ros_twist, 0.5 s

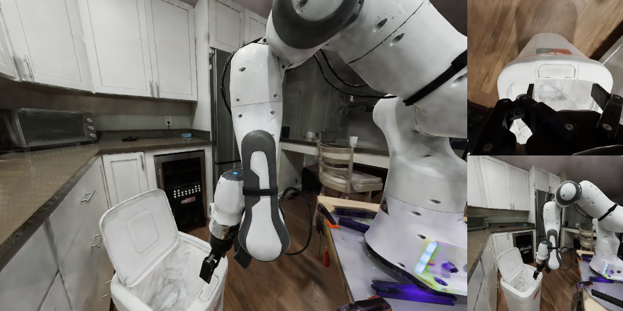R 465 88 -254, 20 -2 -98, 7 100 0, 88. Camera 272 429 213, 36 -91 -22, -93 -37 1

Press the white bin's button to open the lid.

finished: true
